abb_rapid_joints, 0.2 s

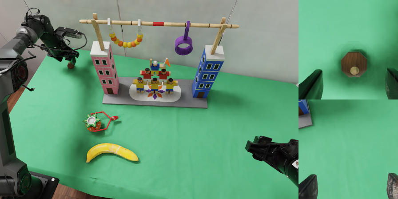R joints -6 43 -43 0 54 0, 215 -329 255, 62 -5 -78, -10 -99 -2, 67. L joints 14 139 -118 -4 64 18, 514 418 57, 17 -1 -99, -5 -100 0, 59. Camera 10 -66 724, 49 11 -86, 21 -98 0
T_ROB_R: MoveAbsJ [-5.7,42.8,-42.8,0.2,54.3,-0.2], vmax, fine, tool0;
T_ROB_R: g_MoveTo 67.2;
T_ROB_L: MoveAbsJ [13.8,139.2,-118.5,-3.7,64.0,17.9], vmax, fine, tool0;
T_ROB_L: g_MoveTo 58.7;

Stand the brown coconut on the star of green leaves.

T_ROB_R: g_MoveTo 67.7;
T_ROB_L: MoveAbsJ [13.5,141.3,-118.5,-3.5,61.8,16.6], vmax, fine, tool0;
T_ROB_L: g_MoveTo 57.7;
